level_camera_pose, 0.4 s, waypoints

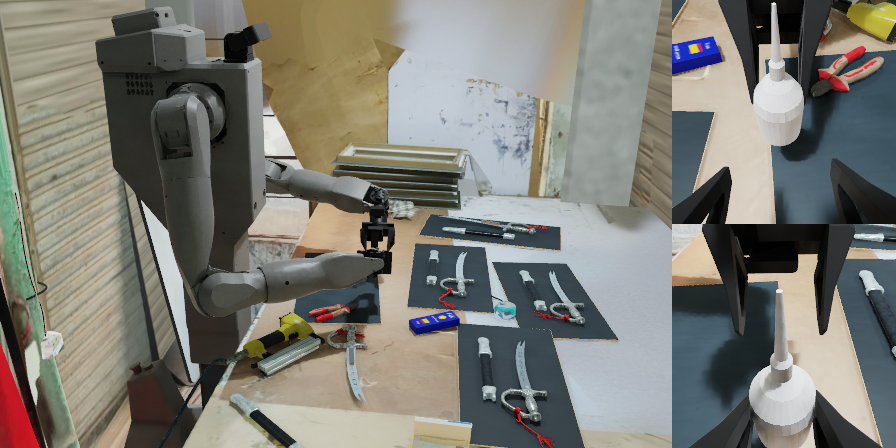R 120 793 1841, 11 37 92, 99 0 -12, 35. L 128 787 1914, -9 50 -86, -99 0 10, 63. Camera 914, 0 34 94, 100 0 0
R530698710511537592599500488035 L532697728491550414401500510063

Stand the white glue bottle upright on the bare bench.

R530698710511537592599500488000 L529707715490549414401500511064
